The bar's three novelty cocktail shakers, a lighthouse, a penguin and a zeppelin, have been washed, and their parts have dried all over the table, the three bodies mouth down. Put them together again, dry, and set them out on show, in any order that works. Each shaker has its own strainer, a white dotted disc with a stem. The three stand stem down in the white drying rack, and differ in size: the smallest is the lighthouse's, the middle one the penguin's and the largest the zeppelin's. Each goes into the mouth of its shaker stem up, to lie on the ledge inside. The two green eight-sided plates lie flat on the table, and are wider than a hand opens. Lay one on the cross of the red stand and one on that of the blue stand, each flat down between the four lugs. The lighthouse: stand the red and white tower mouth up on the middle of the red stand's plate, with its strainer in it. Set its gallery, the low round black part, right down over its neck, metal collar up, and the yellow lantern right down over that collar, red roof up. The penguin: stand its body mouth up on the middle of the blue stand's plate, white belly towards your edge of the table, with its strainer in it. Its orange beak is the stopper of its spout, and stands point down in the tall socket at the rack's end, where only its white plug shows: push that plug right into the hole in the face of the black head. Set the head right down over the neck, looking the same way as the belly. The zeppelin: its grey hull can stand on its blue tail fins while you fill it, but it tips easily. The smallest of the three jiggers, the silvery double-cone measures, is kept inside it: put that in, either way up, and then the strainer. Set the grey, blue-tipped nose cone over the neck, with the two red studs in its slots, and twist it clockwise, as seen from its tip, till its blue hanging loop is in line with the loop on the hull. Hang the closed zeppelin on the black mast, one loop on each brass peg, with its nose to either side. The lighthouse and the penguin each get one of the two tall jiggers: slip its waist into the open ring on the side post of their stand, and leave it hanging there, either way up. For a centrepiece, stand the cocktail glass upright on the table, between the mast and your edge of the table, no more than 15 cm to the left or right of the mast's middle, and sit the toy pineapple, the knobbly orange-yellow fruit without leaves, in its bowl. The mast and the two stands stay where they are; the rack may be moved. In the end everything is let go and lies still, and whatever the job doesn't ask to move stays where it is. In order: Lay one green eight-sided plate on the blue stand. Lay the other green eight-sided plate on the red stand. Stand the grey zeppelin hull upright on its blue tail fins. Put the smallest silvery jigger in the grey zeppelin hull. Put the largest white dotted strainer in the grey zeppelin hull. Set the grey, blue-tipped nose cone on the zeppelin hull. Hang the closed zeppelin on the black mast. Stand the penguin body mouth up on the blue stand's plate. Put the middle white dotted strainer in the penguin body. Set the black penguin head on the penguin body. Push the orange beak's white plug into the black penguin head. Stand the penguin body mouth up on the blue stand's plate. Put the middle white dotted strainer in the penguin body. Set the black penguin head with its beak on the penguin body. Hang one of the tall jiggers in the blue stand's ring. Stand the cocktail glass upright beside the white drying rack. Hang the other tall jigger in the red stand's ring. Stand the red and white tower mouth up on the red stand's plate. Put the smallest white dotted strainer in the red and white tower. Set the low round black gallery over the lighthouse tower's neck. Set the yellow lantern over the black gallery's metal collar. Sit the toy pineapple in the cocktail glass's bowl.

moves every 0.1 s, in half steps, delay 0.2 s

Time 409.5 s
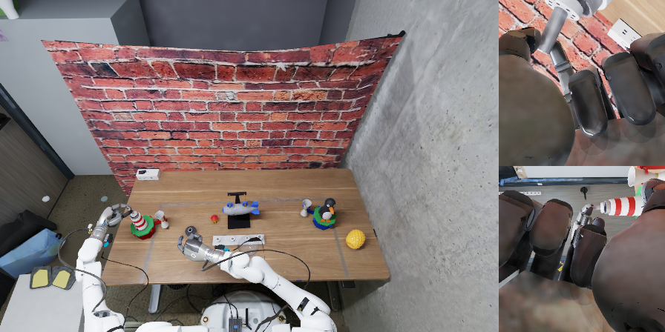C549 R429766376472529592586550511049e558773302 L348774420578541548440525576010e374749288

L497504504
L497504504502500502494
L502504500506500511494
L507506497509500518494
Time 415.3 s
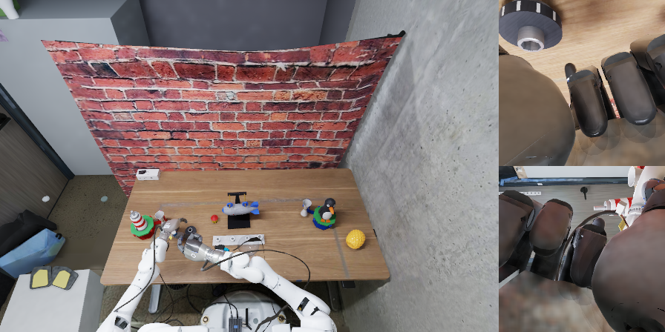C549 R429766376472529592586550511049e558773302 L410821413531594513460501591081e379757281

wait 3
L504518501
L509534504
L514534503
L512526502
L505514503
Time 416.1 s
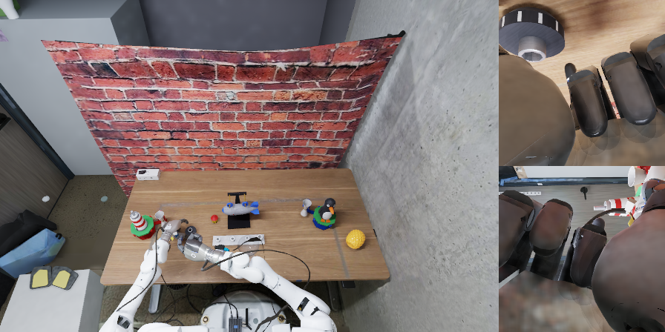C549 R429766376472529592586550511049e558773302 L411826414531594513459501591081e381758282

L504512501
L502504502500502500460
L502502500500502498460
L500500500500500500460
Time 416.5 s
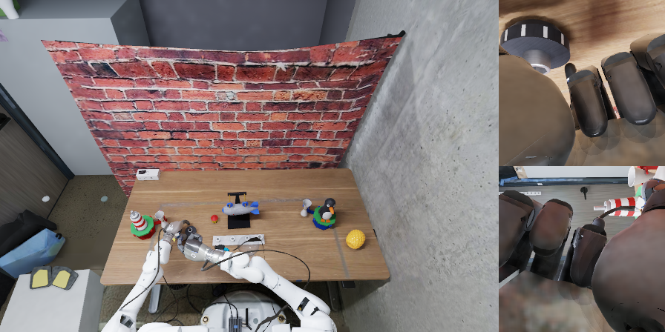C549 R429766376472529592586550511049e558773302 L412828414531594513460501591059e382760283

L500500500500500500460
L502498500500500500460
L502500500500500500460
L500492500
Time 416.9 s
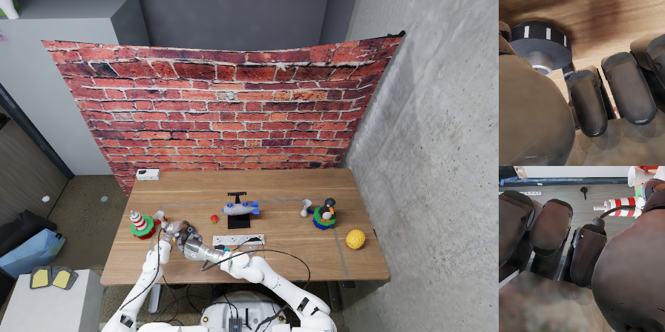C549 R429766376472529592586550511049e558773302 L412828414532594513460501592058e382760283

L502484500
L500476500
L496472501
L496470501
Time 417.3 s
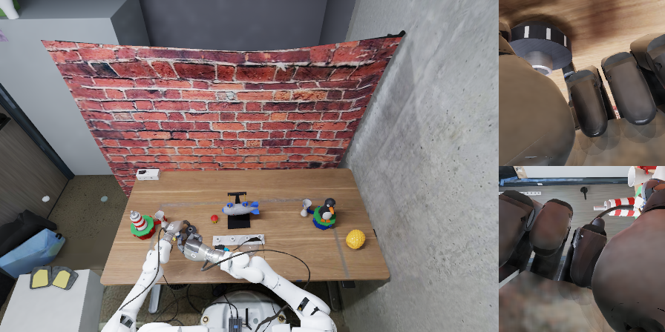C549 R429766376472529592586550511049e558773302 L413826414532594513460501592058e381759283

L498468500
L498480500
L498492500
hold
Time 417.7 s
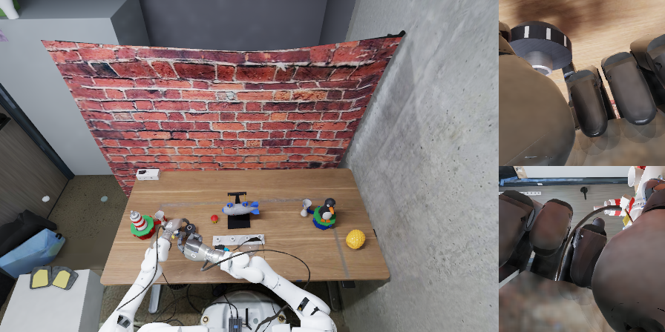C549 R429766376472529592586550511049e558773302 L412821414532594513460501592058e380758282

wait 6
L494478499
L491456496502504500490
L469426500
L451410500502500502490
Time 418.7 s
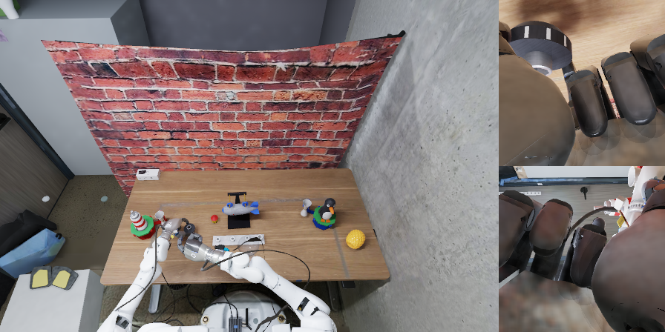C549 R429766376472529592586550511049e558773302 L411817414532594513461501592058e378755281

L431406510503494505490
L425412515504492503490
L423418515504492503490
L423416517503492505490
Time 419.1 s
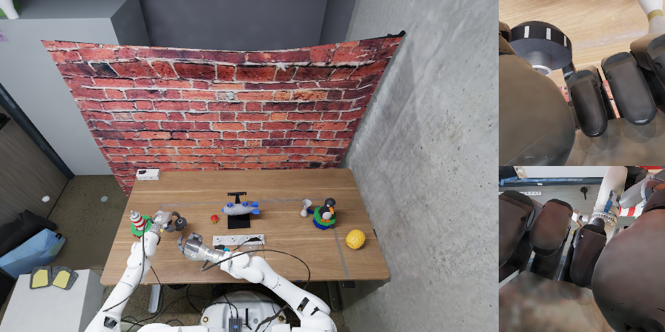C549 R429766376472529592586550511049e558773302 L399800415530594514458500591058e372748279

L415422515502492502490
L409428514502490500490
L400434510500486498490
L401438504499486496490
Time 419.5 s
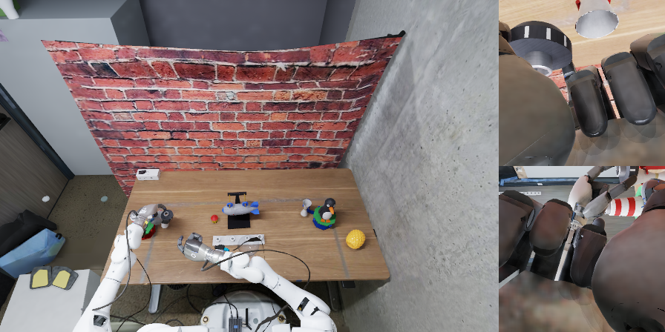C549 R429766376472529592586550511049e558773302 L383785417528595516453499588058e368741279

L399436504501488496490
L401432504503490496490
L396448501502488498490
L393466496502488502490
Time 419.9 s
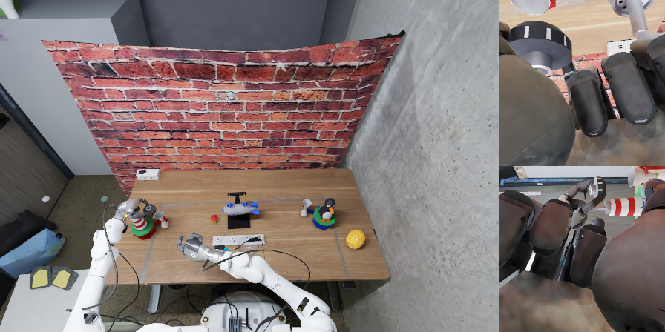C549 R429766376472529592586550511049e558773302 L365772417530594518447501585058e366735280

L416498493498488502490
L438520492496490499490
L471520494
L488510498
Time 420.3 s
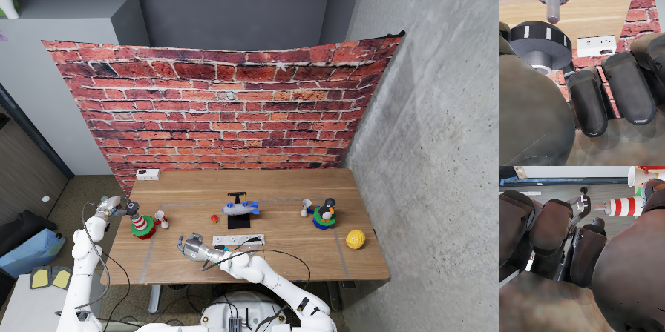C549 R429766376472529592586550511049e558773302 L348770416528594520441501580058e364732281

hold
hold
hold
hold
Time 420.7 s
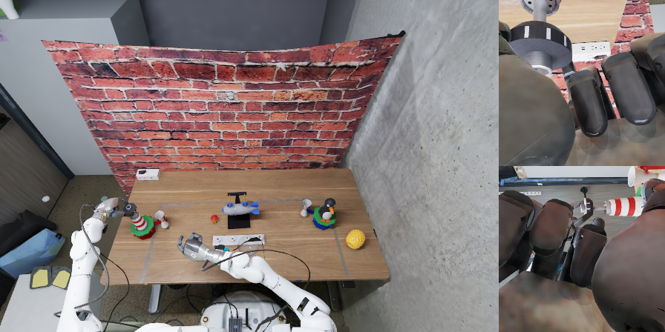C549 R429766376472529592586550511049e558773302 L347771416528594519440501580058e365732281

hold
L502508500
L502516500
L502520498
L500522498
L500522498
L500524498498498498490
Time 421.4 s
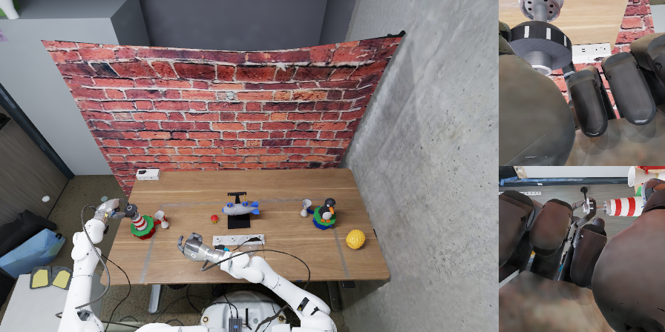C549 R429766376472529592586550511049e558773302 L347774416528594520440501580058e365734281

L502518498499498506490
L504512501499498516490
L510508500498502520490
L510506500496502520490
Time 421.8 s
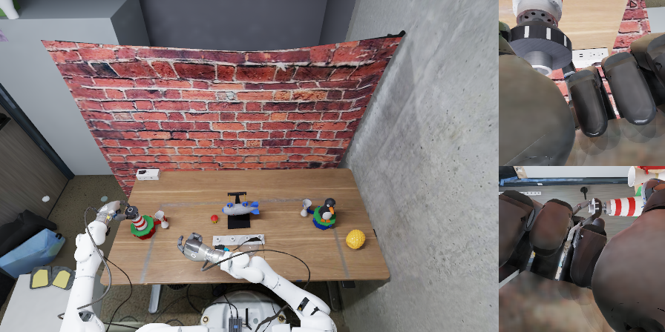C549 R429766376472529592586550511049e558773302 L347778416523595520439499579058e365734281

L508508500496500520490e503506496
L510506500498500520490e503510496
L512510500500502510490
L508514500
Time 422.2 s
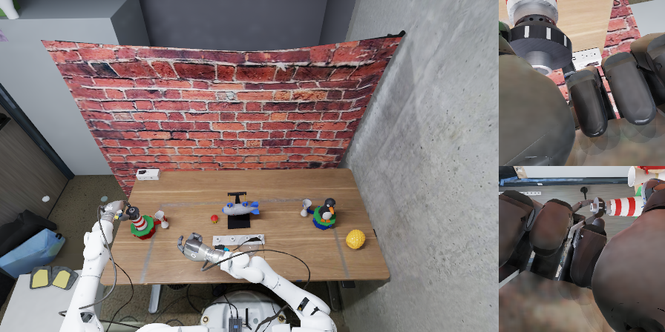C549 R429766376472529592586550511049e558773302 L347779416511598518439492579058e365734280

L500512498498500498490
L495508497
L492502498501500496490
L492502498
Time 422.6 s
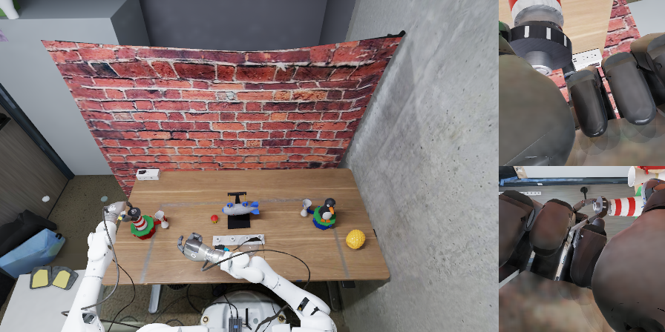C549 R429766376472529592586550511049e558773302 L348781416508598517440491580058e366735280

L492504498502500490490
L496506499501500484490
L492506500502498482490
L494506501502498480490
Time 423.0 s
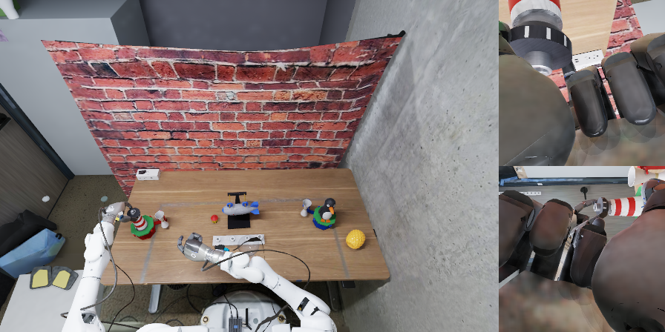C549 R429766376472529592586550511049e558773302 L347782416515597518440495580058e366736280

L496504499503498486490
L498502500502500490490
L500502500502500492490
L500506500500500492490
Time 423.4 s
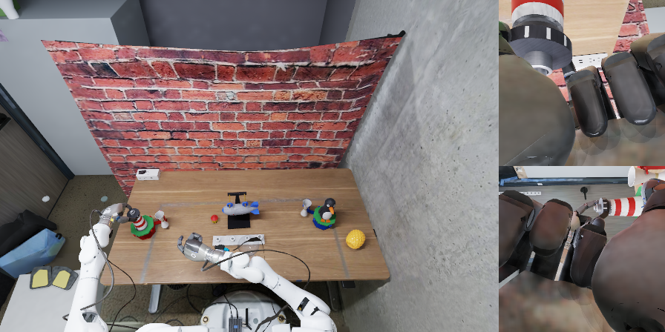C549 R429766376472529592586550511049e558773302 L347783416525595519440500580058e367738281

L502504500
hold
hold
hold
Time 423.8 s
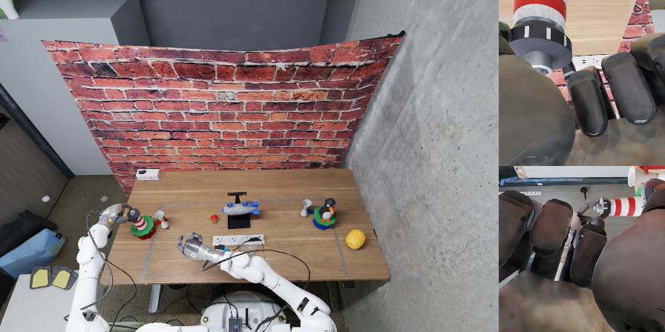C549 R429766376472529592586550511049e558773302 L347784416528594519440502580058e367738282

hold
L500502500
L500504500
L500504500500498500490
L500506500
L500504500502498500530
L500500500500500500530
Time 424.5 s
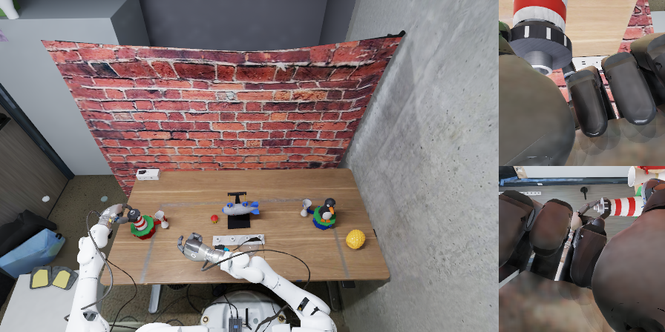C549 R429766376472529592586550511049e558773302 L347785416529594519439502579058e367739282

L500498500500500502521
hold
hold
hold
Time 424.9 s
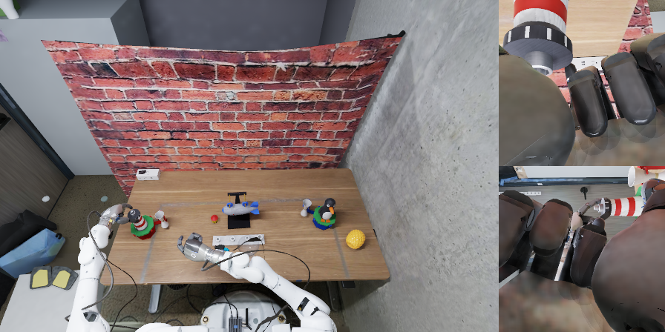C549 R429766376472529592586550511049e558773302 L347785416529594520439502579081e367739282

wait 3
L496490497
L493478494
L487460491
L486450489
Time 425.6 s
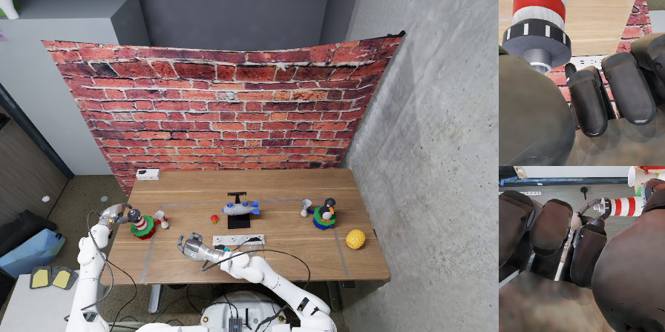C549 R429766376472529592586550511049e558773302 L346783416528594520439502579081e367738281

L493446493500504500500
L503446495502506500500
L548472506503520505493
L588496518504532509493
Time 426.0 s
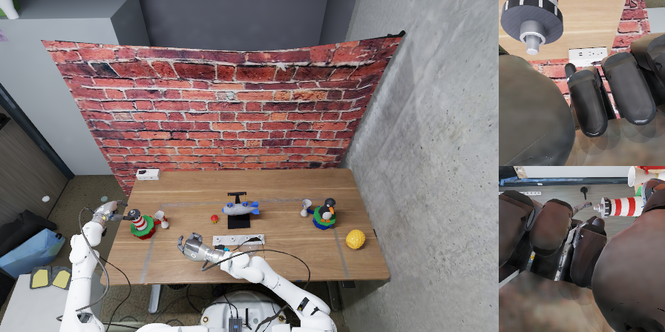C549 R429766376472529592586550511049e558773302 L345772414528594520440501580081e365735281

L612520523506536509493
L613526525509534508495
L615538526510530500494
L615542528510526492500
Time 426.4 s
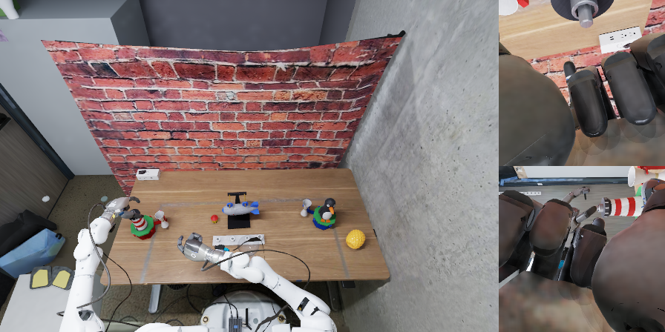C549 R429766376472529592586550511049e558773302 L364774418526595518460493592072e366736283

L609550528509520487500
L604552529509514484500
L607554528508514483494
L609556526505514487494
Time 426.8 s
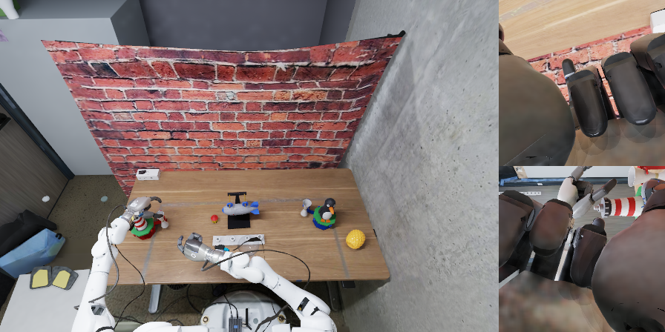C549 R429766376472529592586550511049e558773302 L386782424536591521474488596067e371743288

L607554524505512487500
L608554520505512487500
L601568515499508484500
L595578513496504481500
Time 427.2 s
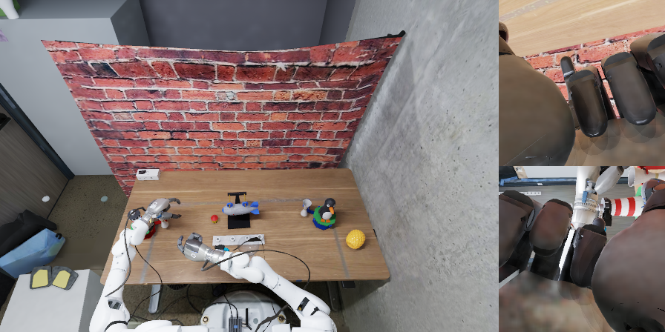C549 R429766376472529592586550511049e558773302 L407793429545587521481486597061e379752295

L586588509493500482500
L582592509491496482500
L578594508489494483500
L578596506489494485500
